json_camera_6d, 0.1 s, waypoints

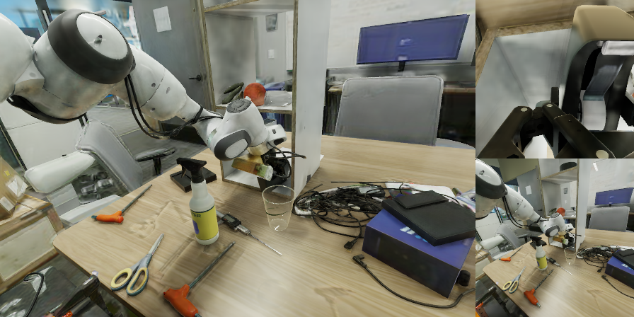R 142 59 875, 40 60 69, -74 -23 63, 58. Camera 486, -8 -91 -42
{"arm": {"position": [0.142, 0.059, 0.875], "rotation": [-0.542, 0.763, -0.353, -0.739, -0.233, 0.632], "gripper": 0.058}}

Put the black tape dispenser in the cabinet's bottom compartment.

{"arm": {"position": [0.140, 0.053, 0.881], "rotation": [-0.533, 0.766, -0.360, -0.743, -0.220, 0.632], "gripper": 0.018}}
